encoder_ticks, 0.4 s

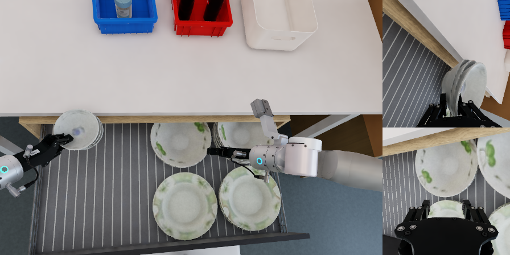R joints 47 41 -86 -112 124 7 -52, 323 -14 12, 26 40 -88, -1 -91 -42, 50. L joints 16 84 32 -90 -140 24 -18, 348 373 26, 56 -54 -63, 44 -44 78, 15. Camera 150 195 728, 32 -18 -93, -5 -98 17
2584,2518,1071,779,3454,2132,1460,50,2225,2999,2416,1027,461,2318,1841,15

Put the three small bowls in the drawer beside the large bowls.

2584,2518,1071,779,3454,2132,1460,51,2199,2870,2442,1090,557,2311,1849,0
